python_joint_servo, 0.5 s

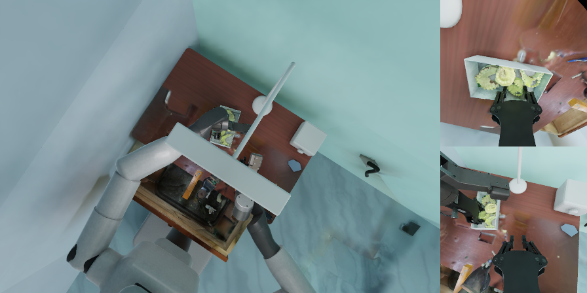R joints 75 36 -87 -104 118 29 -59, 519 -53 101, 61 19 -77, 31 -95 0, 23. L joints -90 6 122 -37 -51 48 -61, 566 122 19, 0 -1 -100, -91 -42 0, 45. Camera 450 41 1199, 5 3 -100, 54 -84 0
right.servo_j([1.317, 0.631, -1.518, -1.812, 2.053, 0.498, -1.036])
right.gripper.move(0.023)
left.servo_j([-1.576, 0.109, 2.136, -0.649, -0.887, 0.836, -1.064])
left.gripper.move(0.045)

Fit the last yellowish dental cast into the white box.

right.gripper.move(0.022)
left.servo_j([-1.570, 0.104, 2.138, -0.634, -0.887, 0.829, -1.077])
left.gripper.move(0.060)
